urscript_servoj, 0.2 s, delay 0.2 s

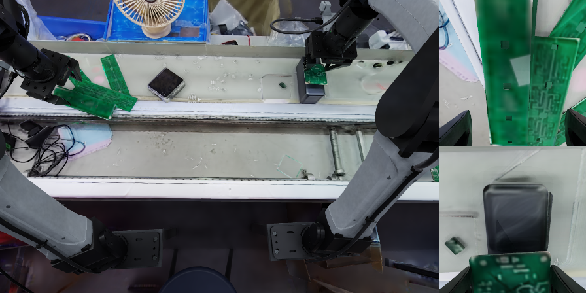R joints -7 123 104 -65 -1 -4, 433 -284 195, 10 0 -99, -6 -100 -1, 57. L joints 20 117 91 -59 3 -50, 386 359 178, 10 -2 -100, 94 -34 10, 68. Camera 57 5 682, 31 -4 -95, -4 -100 3
servoj([-0.1307, 2.1425, 1.8066, -1.1394, -0.0120, -0.0672]) # right
rq_move(106) # right
servoj([0.3434, 2.0450, 1.5941, -1.0360, 0.0544, -0.8811]) # left
rq_move(78) # left

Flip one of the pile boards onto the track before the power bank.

servoj([-0.1302, 2.1305, 1.8066, -1.1405, -0.0110, -0.0702]) # right
rq_move(118) # right
servoj([0.3417, 2.0473, 1.5985, -1.0497, 0.0515, -0.8832]) # left
rq_move(79) # left
